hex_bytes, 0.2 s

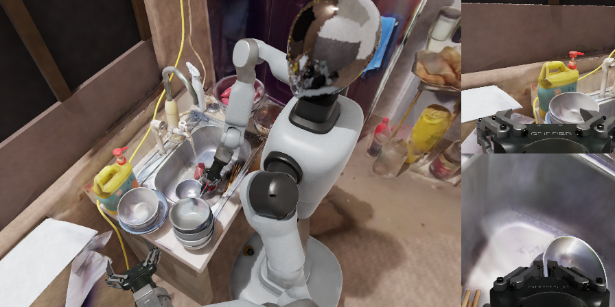R -139 1144 708, -49 71 -50, -87 -40 30, 6. L -296 797 317, -56 28 78, 81 1 58, 102. Camera 1039, -1 77 64, 100 1 0

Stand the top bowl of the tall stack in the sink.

7F97F180C7F7800804BA4800800800800800800000
